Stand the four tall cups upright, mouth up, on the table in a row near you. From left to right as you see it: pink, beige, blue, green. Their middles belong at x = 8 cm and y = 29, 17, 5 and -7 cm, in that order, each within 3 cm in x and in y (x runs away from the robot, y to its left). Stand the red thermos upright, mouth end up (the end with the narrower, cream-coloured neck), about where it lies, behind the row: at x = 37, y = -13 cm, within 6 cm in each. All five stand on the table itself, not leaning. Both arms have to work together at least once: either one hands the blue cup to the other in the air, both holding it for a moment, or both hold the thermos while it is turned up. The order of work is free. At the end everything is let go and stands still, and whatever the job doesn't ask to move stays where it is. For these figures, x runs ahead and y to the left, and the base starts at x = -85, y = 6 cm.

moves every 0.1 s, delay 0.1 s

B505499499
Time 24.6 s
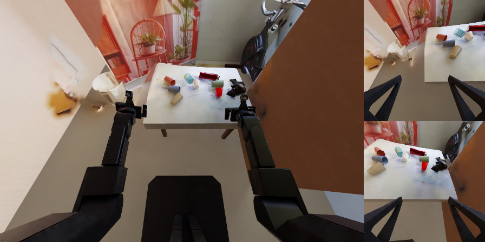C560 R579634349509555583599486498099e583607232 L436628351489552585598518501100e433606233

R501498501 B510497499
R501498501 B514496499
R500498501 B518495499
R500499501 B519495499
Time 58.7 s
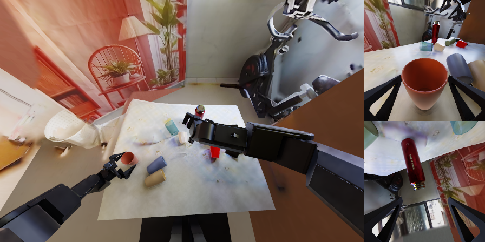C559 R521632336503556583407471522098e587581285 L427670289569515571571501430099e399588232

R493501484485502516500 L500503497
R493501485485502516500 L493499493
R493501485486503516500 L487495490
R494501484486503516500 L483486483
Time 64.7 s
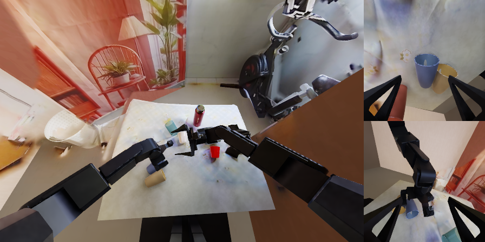C559 R491626296402508482481478596098e595591265 L468669285504600492557491418100e409593243

L502520499
L502517503
L504516503
L504515502501502500500
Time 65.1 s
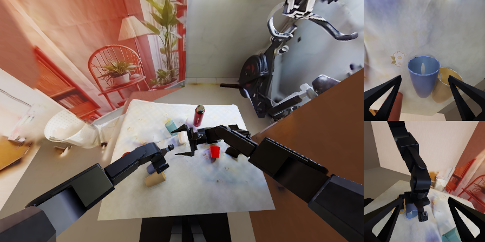C559 R491626295402508482481478596098e595591265 L469677283504600491556490418100e411594244

L503513503
L502511503
L503509503
L504508503
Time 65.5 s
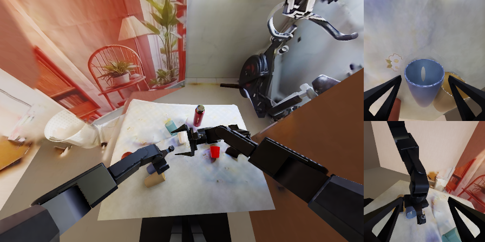C559 R491626295402508482481478596098e595591265 L469682283504600491556491418100e412595245

L504506504
L503505504
L504503504501501501460
L503501504501501501460
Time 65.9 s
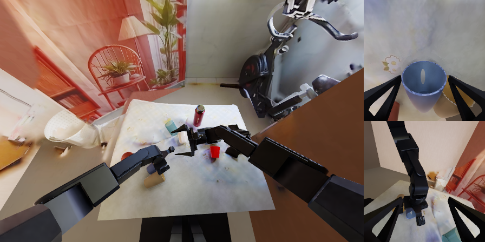C559 R491626295402508482481478596098e595591265 L469684283504600491556490418093e414596245

L505500504501501500460
L504500505501500500460
L504500505501500500460
L504500504501501500460
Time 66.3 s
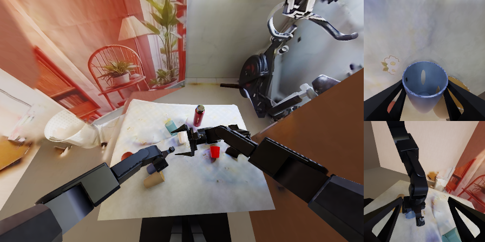C559 R490626295402508482481478596098e595591265 L469684283504600491556490418066e414596245

L504500504
L504500504
L504500505
L504500505
L497495500500500501490
L490491496
L495476498
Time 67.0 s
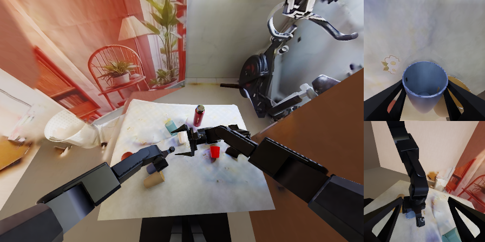C559 R490626295402508482481478596098e595591265 L468683283502600490556491417066e414596245

L498465499
L506455505505501493490
L508449508508502488490
L502450506512504484490
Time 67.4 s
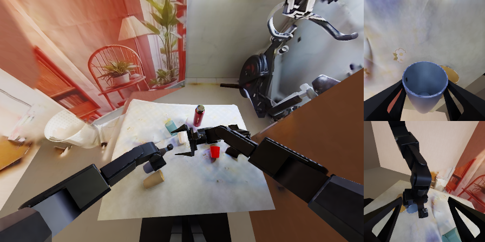C559 R490626295402508482481478596098e595591265 L467670283505600492555491417066e407592242

L501453506515505480490
L500457501515506480490
L498460502515506480490
L499464501515507480490
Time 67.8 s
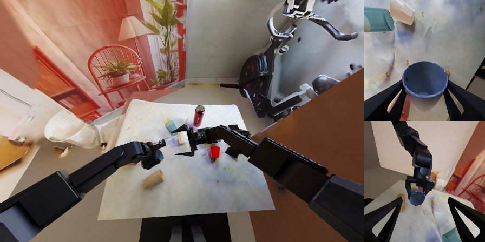C559 R490626295402508482481478596098e595591265 L468653286534593511546494412066e394583236

L498467503515507482490
L501471502515507483490
L504473503515507482490
L506475501514508481490
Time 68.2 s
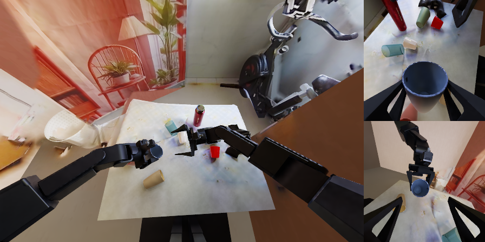C559 R490626295402508482481478596098e595591265 L470640288562575526536502407066e385574232

L506477502514508482490
L505479503513508483490
L506480503512508483490
L505480505512507485490e502503498
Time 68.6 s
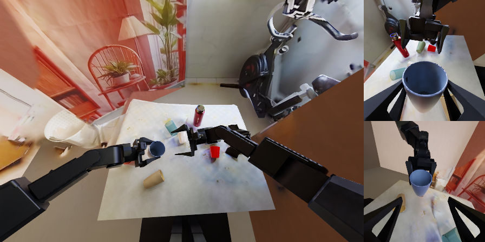C559 R490626295402508482481478596098e595591265 L475628289584546528525513404066e383571230

L505479507511507486490e503505500
L505481508508504490490
L506485506505502494490
L504485505503501497490
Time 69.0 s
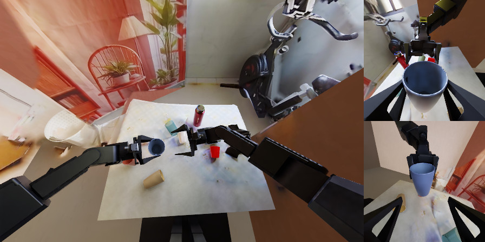C559 R490626295402508482481478596098e595591265 L477620289593527525520520404066e383571230

L503488505
L503489503
L503491503503501498490
L502493502
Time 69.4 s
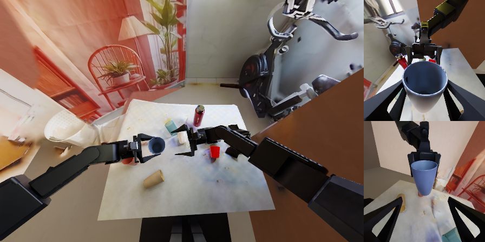C559 R490626295402508482481478596098e595591265 L477618290593526525520521404066e383571231

L502495503
L501495503
L501495503
L501495502
L502495502
L502495502
L502495502
L501495502
L501495502
L501496502
L502496502
L502496502
L501498501
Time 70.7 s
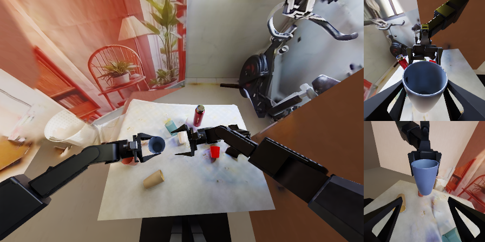C559 R490626295402508482481478596098e595591265 L477617291594525525520521404066e383571231

hold
hold
R495501499
R490501498501500499500
R479501495
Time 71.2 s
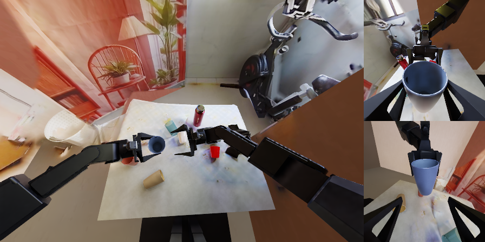C559 R490626295402509482481478596098e594591265 L477617291594524525520522404066e383571231

R472500494501500500500
R470500493
R473502494501500500500
R480505496
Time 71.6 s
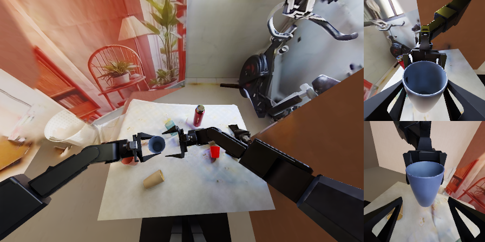C559 R479625293402509483481476595098e587594265 L478617291594524525520522404066e383571231

R482506496
R485506497
R487505497
R492505498
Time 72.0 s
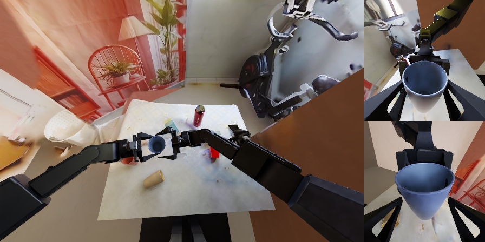C559 R471626292402509483481476595098e581596266 L478617291594524525519522404066e383571231

R495505498
R498505499
R500504499
R500504499500500499460
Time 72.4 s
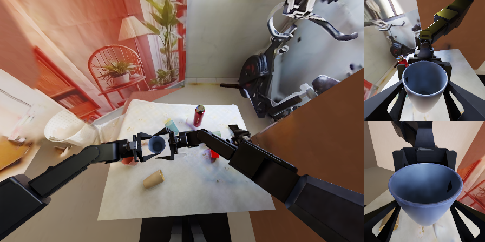C559 R469626292402509483481476595098e579597266 L478617291594524525519522404066e383571231

R500503500501500499460
R501503500501500499460
R501503500501500499460
R500503500500500499460
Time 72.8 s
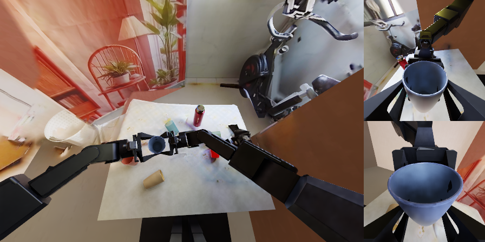C559 R469626292402509483482476595058e579597266 L478617291594524525519522404066e383571231

R500503499500500499460
R500502500501500499460
R501502500
R501502500
R500502500
R500502500
R500502500
R501502500
R501502500
R500502500
R500502500
R501502500
R500502500
R500502500
R500502500
R500502500
R501502500
R501502500
R500502500
R500502500
R500502500 L500500500500500500536
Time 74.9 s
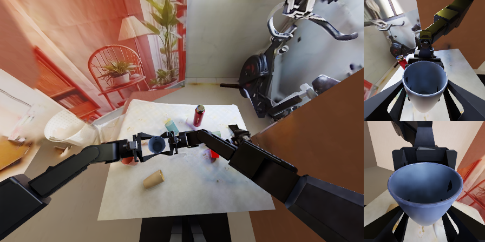C559 R469626292402509483482476595058e579597266 L478617291594524525519522404066e383571231

R500502500 L500500500500500500536
L500501500500500500530
L500502500499499501510
L500502500
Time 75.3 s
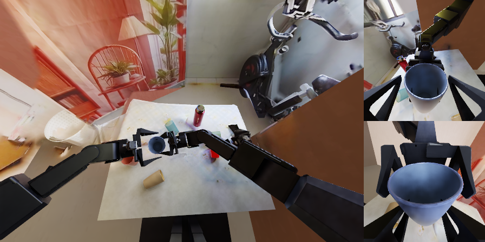C559 R469627292402511483481476595058e579597266 L478616291594524525519523404099e383571231

L500501499
L499502499
L494502496
L488502493
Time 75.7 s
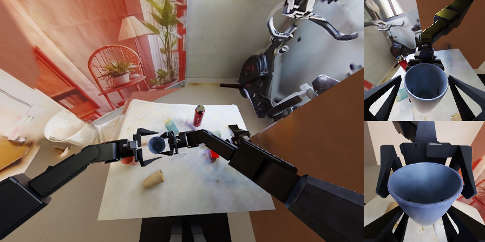C559 R469627292402511483481476595058e579597266 L478616291594524525519523405100e382570231

L475500490
L466499487
R503505499 L461494487497500502500
R505509499 L462490487
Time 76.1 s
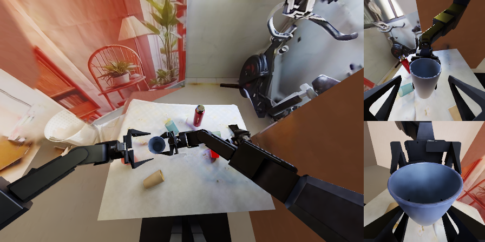C559 R469627292402510483481476595058e579597265 L468613288594523524519523405100e378563229

R510522498499502498490 L469489489
R514533498498505495490 L477489490
R517546494495510492490 L486491493
R519553492493514491490 L490495495499499501500
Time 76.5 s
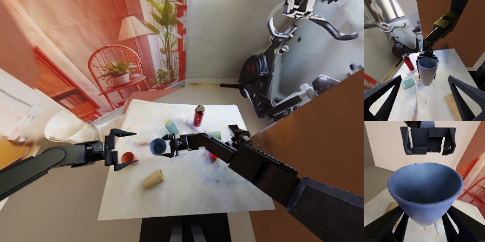C559 R470632291401509488486477596058e579598262 L457607286594525524518522404100e372551227

R522557492490515491490 L495500496
R524555495490516492490 L498502495
R522549500491516493490 L499503497
R520545499490514494490 L499504496
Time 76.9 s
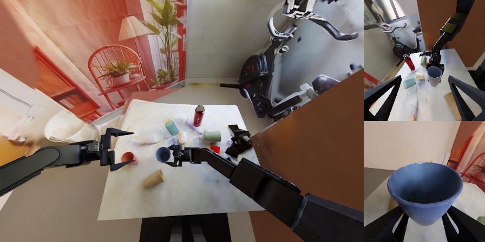C559 R476652287402518506504489599058e579603251 L456605286594524525519523405100e371548226

R515539500492511496490 L498504497
R510534502494509497490 L498504497
R508531502496506497490 L498504497
R509529501497504498490 L498504497
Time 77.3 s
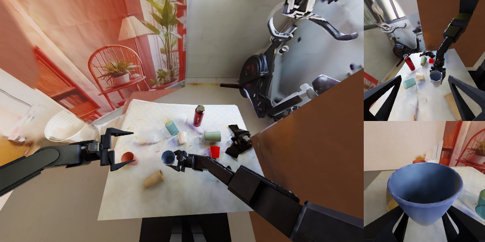C559 R481665286404524517517498598058e577605246 L456605286594524525519523405100e371548226

R508526501498502498490 L498504497
R507523503 L498504497
R505516505 L499503498
R503511507 L499502499
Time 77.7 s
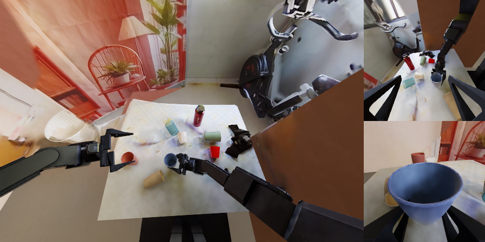C559 R483674284405524520521502598058e573605246 L456606285594525524519522404100e371548226

R502506506 L499502500
R501503505 L499502500
R501501505 L499502500
R501501505 L499502500
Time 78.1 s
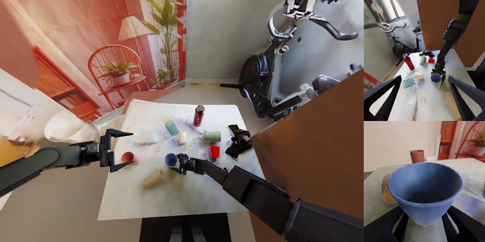C559 R483676284405525520521502598058e572605247 L456606285594525524519522404100e371548226

R501500505 L499502500
R501501505 L499502500
R501500505
R500501505
R501500505
R501500505
R500500505
R501501505
R500500505
R501501505
R501500505
R500500505
R501500505
R500500505
R501500505
R500500505
R500500505
R501500505
R501500505
R501500505
R501500505
R501504505 L500503498
R501507505 L501504496
R500510504 L502509492499499504500
R500511501 L502513490497498507500
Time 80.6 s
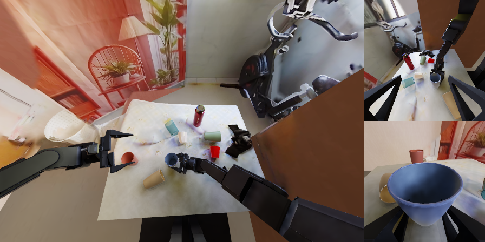C559 R483677285405525520521501598058e571605249 L455607284593526526520521404100e371547225

R500509501 L504514486495497509500
R501508501 L505514486495496511500
R501505502501499499540 L507516483494496512500
R500503501500499499540 L508518483493496512500
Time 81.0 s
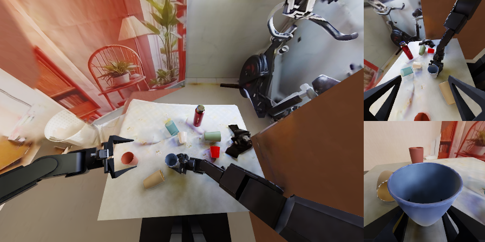C559 R483679285405525519520501598061e568605251 L454615281584544530524519405100e370546224

R500502502500500499537 L510520481493496512500
R500501502500500500516 L510522482493495512500
L513523481492496510500
R501502502 L513524482493496510500
